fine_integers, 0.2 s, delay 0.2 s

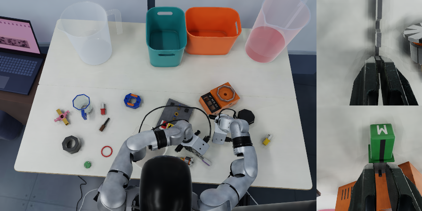R 364 -235 18, 42 -6 -91, 15 99 0, 11. L 231 -114 15, -20 -28 -94, -81 58 0, 4. Camera -16 21 990, 41 1 -91, 5 -100 1
36357,-23473,1850,2080,26954,-441,1137,23085,-11399,1462,12929,-25049,2273,401

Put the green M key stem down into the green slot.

36336,-23512,1849,2080,26954,-441,0,23162,-11339,1318,12999,-24963,2240,1901
